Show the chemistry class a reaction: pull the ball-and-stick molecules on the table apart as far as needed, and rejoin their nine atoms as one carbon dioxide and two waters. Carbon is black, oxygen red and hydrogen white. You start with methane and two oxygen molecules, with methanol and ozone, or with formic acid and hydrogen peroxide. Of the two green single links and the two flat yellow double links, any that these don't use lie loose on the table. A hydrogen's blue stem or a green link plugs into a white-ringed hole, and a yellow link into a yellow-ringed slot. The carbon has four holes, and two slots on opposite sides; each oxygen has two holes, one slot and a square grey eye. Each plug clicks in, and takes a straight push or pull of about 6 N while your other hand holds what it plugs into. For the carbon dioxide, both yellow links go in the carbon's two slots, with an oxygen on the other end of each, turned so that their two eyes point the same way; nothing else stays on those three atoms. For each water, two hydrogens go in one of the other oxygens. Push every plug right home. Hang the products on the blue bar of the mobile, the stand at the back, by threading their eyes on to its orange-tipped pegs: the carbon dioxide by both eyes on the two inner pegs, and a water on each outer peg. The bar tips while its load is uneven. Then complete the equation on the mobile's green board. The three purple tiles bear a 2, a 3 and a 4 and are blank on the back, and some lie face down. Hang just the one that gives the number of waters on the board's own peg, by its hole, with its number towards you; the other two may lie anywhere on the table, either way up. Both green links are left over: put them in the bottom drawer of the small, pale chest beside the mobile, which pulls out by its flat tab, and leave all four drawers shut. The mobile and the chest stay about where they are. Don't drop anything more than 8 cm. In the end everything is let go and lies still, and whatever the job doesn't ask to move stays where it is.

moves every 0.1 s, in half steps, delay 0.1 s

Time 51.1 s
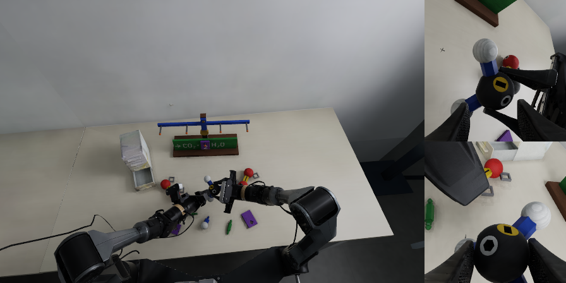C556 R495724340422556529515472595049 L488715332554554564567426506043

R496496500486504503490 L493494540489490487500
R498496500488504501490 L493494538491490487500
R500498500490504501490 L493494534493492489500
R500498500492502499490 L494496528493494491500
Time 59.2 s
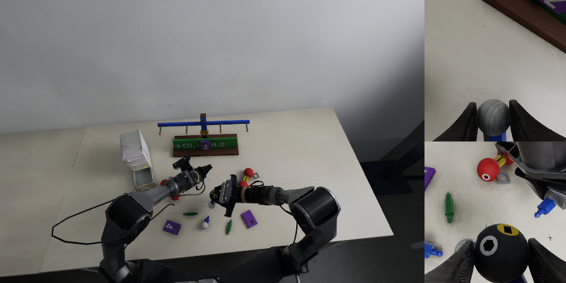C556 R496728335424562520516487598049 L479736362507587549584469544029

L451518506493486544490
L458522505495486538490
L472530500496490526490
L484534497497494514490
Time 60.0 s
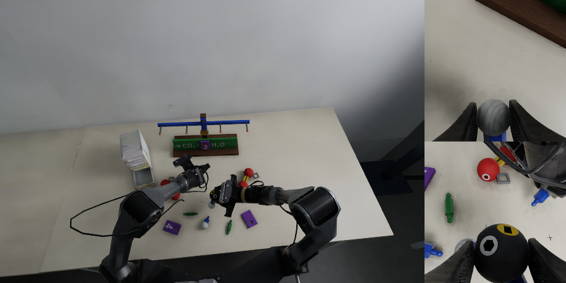C556 R496728335424562520516487598049 L470741365481586547585491552029

L499532492
L499530490
L499528490
L499522490
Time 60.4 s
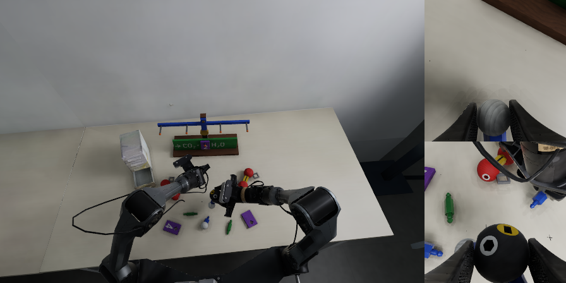C556 R496728335424562520515487598049 L470743365480586547585491553029

L499520488496502504516
L499518488496502504516
L499518488496502504513
L499516490
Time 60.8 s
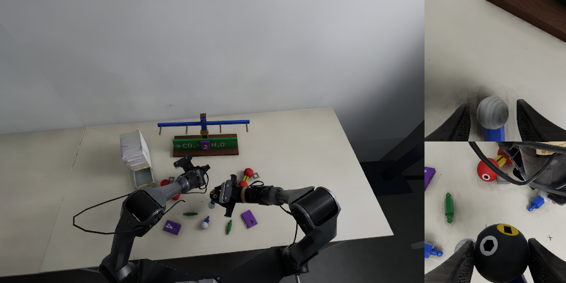C556 R496728335424562520515487598049 L470744364480586546585492552043

L498512494
L500506498
hold
hold
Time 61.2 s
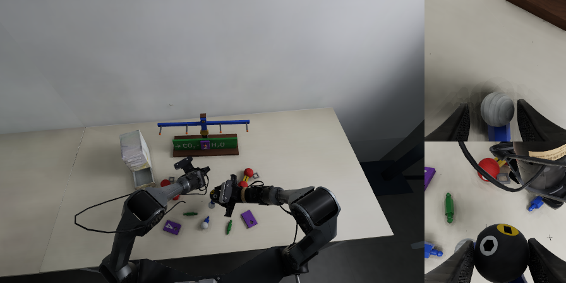C556 R496728335424562520515487598049 L470745364479587545585494552043

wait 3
L502488494
L505478488
R500500502498502500490 L508458479
L510438471
R503500516494512504490 L500432480503500492500
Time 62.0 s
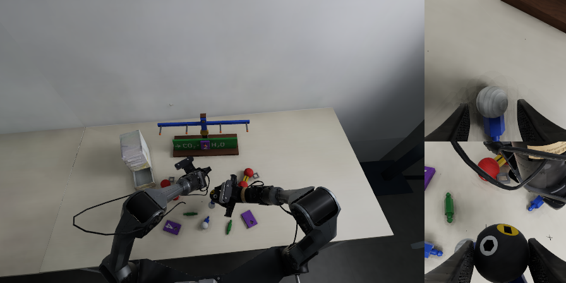C556 R497728335425563520516487598049 L472742362480586546586492551043

R506500529488520505490 L490436495505500486500
R509500543481530509490 L483442513508500479500
R512498557479540510490 L478444528512502473500
R511492565479544514490 L483442533516504469500
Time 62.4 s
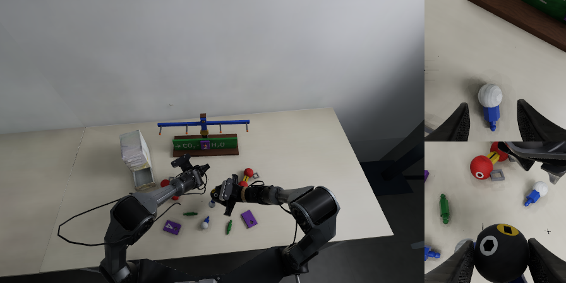C556 R497729337426563523524493597049 L471732362486586549585485550043

R509488567477544516490 L487438533518506469500
R503482562477544518490 L496434526520510469500
R498478558476542520490 L502432522522512470500
R492476550476540522490 L511434513522514470500
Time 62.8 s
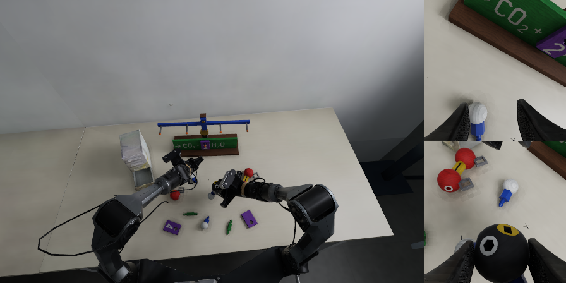C556 R499727346428561533548509587049 L469722367504581559583465543043

R487472543476540524490 L515438507522516472500
R481474537474538526490 L520446498520516473500
R479474533474536528490 L523452492518516475500
R482476529474534528490 L523462486516514477500
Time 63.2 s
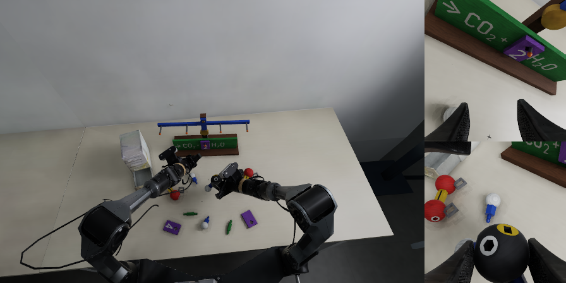C556 R497725350428558539561524575049 L472715367519574565581451532043

R484482527472534526490 L523468484514514479500
R488488525472534524490 L519478481512512481500
R492494525470534524490 L516486479509512483500
R496500524470534524490 L512492479507510483500
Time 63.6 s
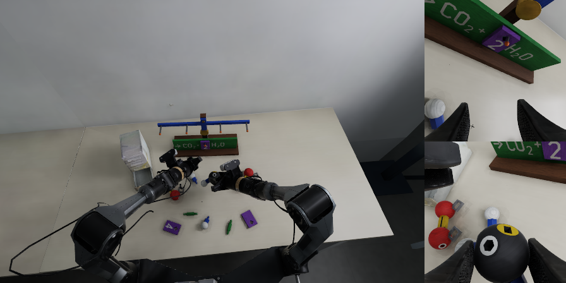C556 R495723353429555544569543558049 L476713363531567567578441523043

R498502524470534522490 L510496479505510484500
R500506524470534522490 L508500479505508486500
R502508524470534522490 L508502479503506486500
R504510524470534522490 L506504480503506486500
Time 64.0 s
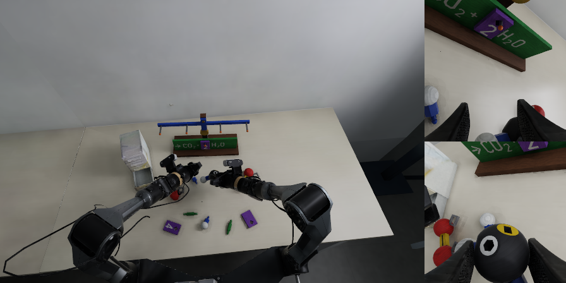C556 R496725355432556548573558536049 L478715359540565565575436517043

R504510524470534522490 L503504482501504486500
R502510524472534522490 L503502482501504486500
R500508524472534522490 L501504482501502486500
R498508524472534522490 L503504482501504486500
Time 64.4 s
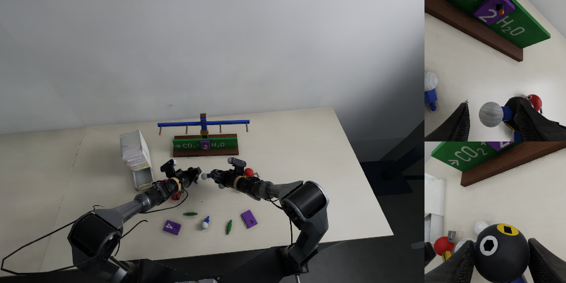C556 R497728357436557551570571508049 L479718354546563563571432516043

R498506524472534524490 L503504484501504486500
R494504522474534524490 L505502486501502484500
R492504521474534526490 L507504487499502486500
R486500521474534526490 L509506485499504486500
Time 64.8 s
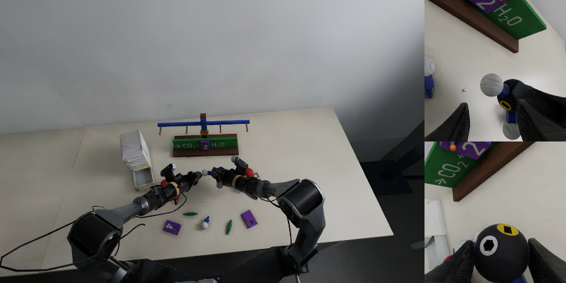C556 R497729359439558554563577488049 L480719351552560561568428514043

R484498521474534528490 L509506487499502486500
R479494518476532530490 L511504487499502484500
R477492516476532530490 L511500487499504484500
R481492513484522521490 L509498493501502488500
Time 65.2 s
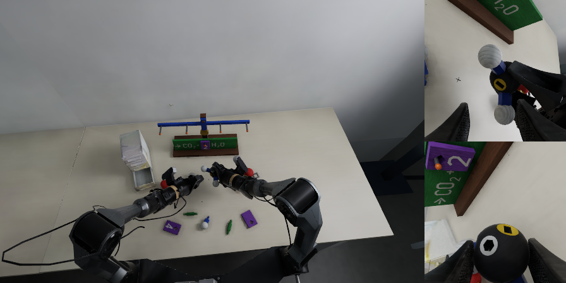C556 R494730361441558556547581466049 L482720348557557559563423513043

R481490513487518519490 L506496494501500490500
R481490511487518517490 L506496496501500490500
R479490510484520521490 L508496495501502490500
R483492511489514515490 L506496498501500492500
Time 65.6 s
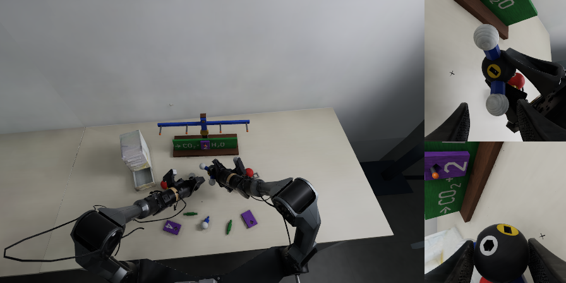C556 R492729362442557558535582454049 L483720346561554558559420512043

R483492509491512513490 L504496498501500492500
R483492509491512513490 L504498496501500492500
R485492507495510512490 L504498498500500494500
R489492509497506508490
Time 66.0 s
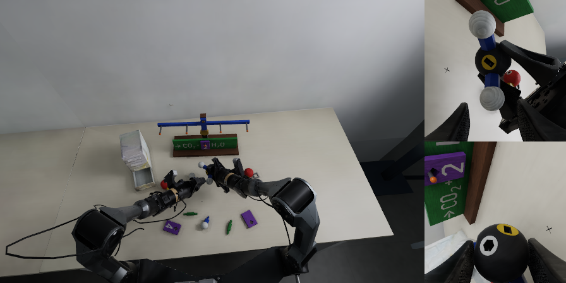C556 R490728362442557559526581447049 L484720345563552557557418511043

R491492509 L500496502
R493492510 L500496502
R493492508 L500496502
R493492508
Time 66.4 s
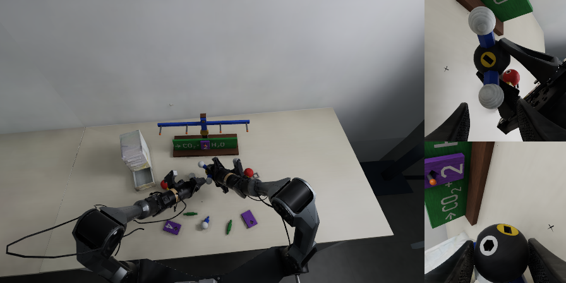C556 R490728362442557559524581446049 L485720345564552557556418511043

R494494506
R496496504
hold
hold
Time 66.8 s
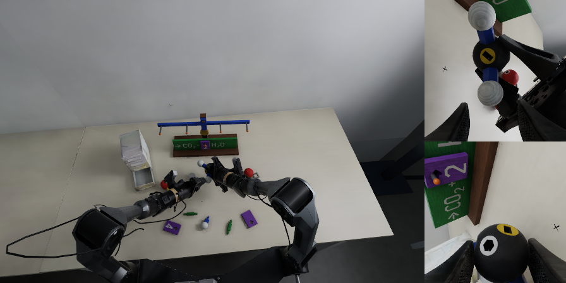C556 R489728363442556559524581447049 L485720345564551558556418511043

hold
L511510509504500498500
L521516516508500497500
L527518520510500497500
L523508518512500499500
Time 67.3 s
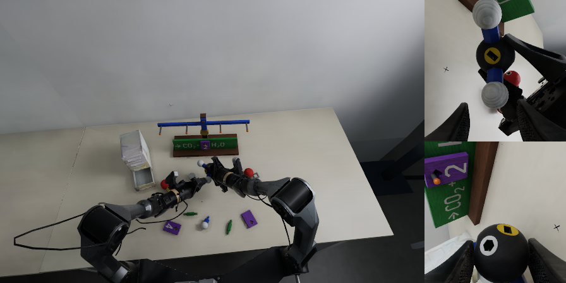C556 R489727363442556559524581447049 L486722346564550558555417512043

L523502518510502499500
L521500516510502499500
L521500516508502499500
L519502515508502499500
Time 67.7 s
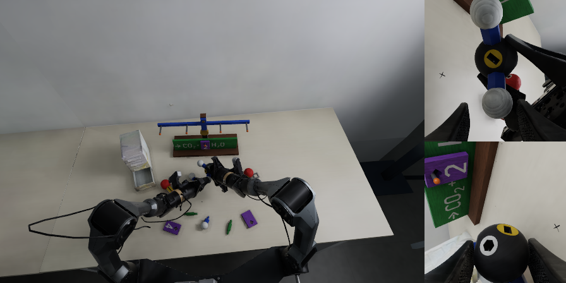C556 R489727363442556559524581447049 L489725348564547561554416509043

L517500513508502499500
L517500513506502498500
L517498513
L515496511
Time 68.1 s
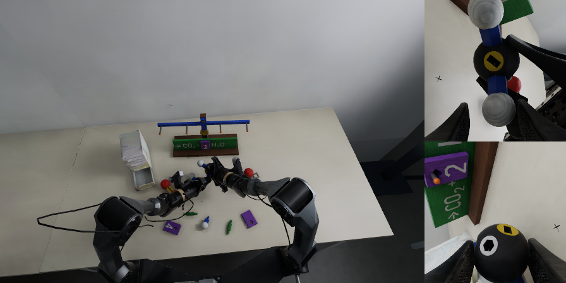C556 R489727363442556559524581447049 L491726350564546561553416507043

L512494507
L508494505
L508494505
L508494505
L506494504
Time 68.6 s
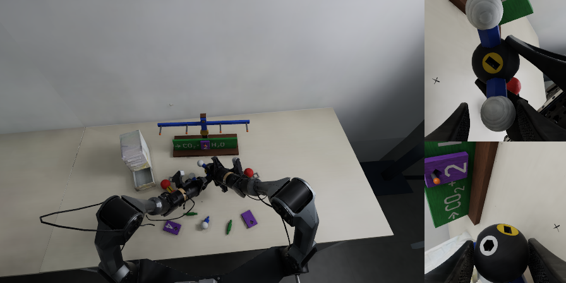C556 R489727363442556559524581447049 L491726350565546561553415507043

L504496502
L504498502
hold
L502498500500500500460
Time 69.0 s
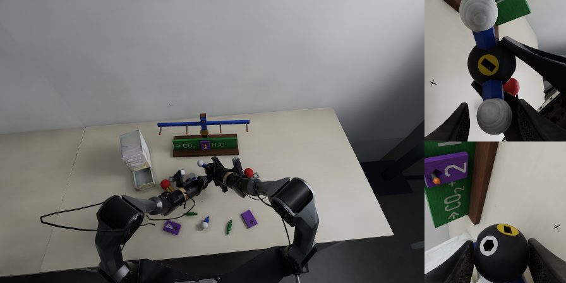C556 R489727363442556559524581447049 L492726351565545561553415506043

L500500500500500500460
R503496510502504502490 L501506490498502504472
R507492519502506504490 L504510480498504504472
R508490521504506504490 L504512476498506506472
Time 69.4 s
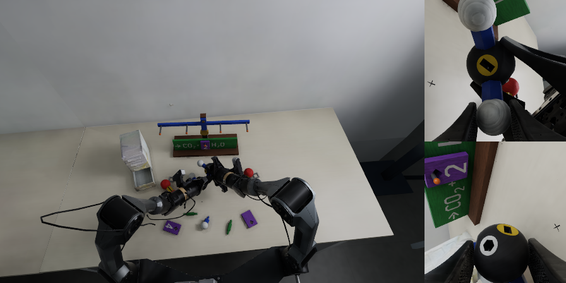C556 R489728363442556559523581446049 L492726351565545562553415506029

R508488523504506504490 L504514472498508506490
R510486527506508504490 L505516466496508506490
R514482531506508506490 L505518462495510508490
R514478533506508506490 L505518460495510508490
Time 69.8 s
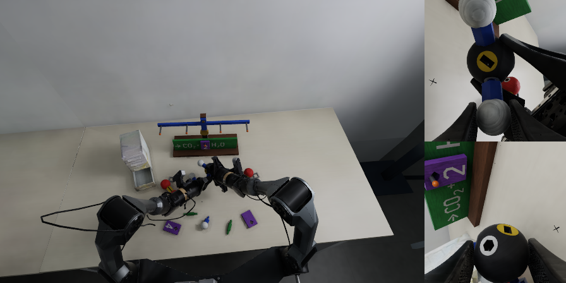C556 R489728364443556560522581446049 L492726350565545561554416506029

R506474529508506507490 L501516466495508508490
R503482518506502504490 L498512472496506506490
R505490510 L497506482
R505492508 L497502488
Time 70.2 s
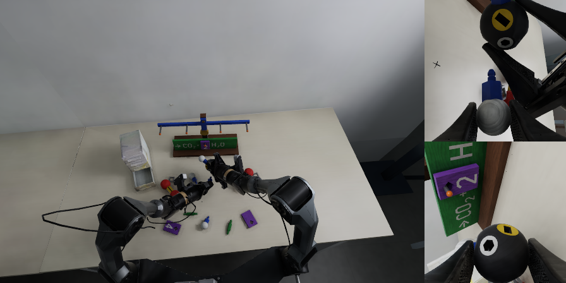C556 R490726368443553563518583446049 L493728346566548558556417505029

R506494506 L497500490
R504494504 L497502490
R504496504 L497502492
R504496504 L495502492
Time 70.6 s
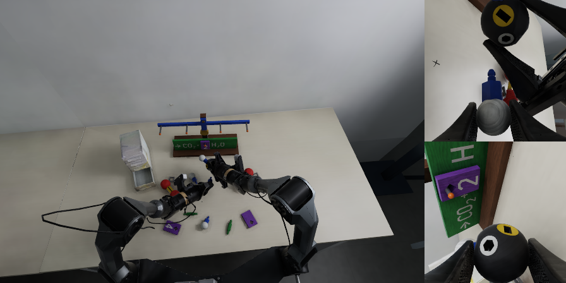C556 R490726368443553563517583447049 L493728345566548558556417505029

R502496502 L496502494
L496502496
hold
hold
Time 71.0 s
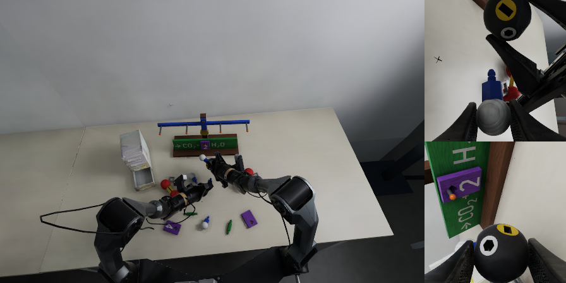C556 R490725369443553563518583447049 L493729344566549557557418505029

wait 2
R508496497 L507504487498504502490
R517496493 L516510475494510506490
R529496488 L524520452487518513490
R537498483 L529530432480526521490
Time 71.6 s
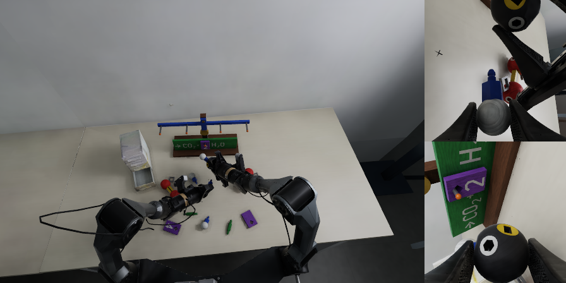C556 R492724369443551564517584448049 L494730342567552554559419505029

R531502484 L524522448485520517490
R521504486 L518522449488520521490
R517506487 L516522445490522525490
R513506489 L509524440491524533490
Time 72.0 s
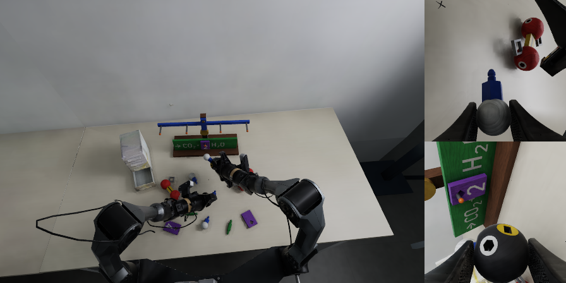C556 R496722367443551564517584448049 L496734331566564540568427505029

R509508493 L502526442493522538490
R504508494 L491520459501518540490
R504510494 L484514473509514543490
R504510494 L485506493519512542490
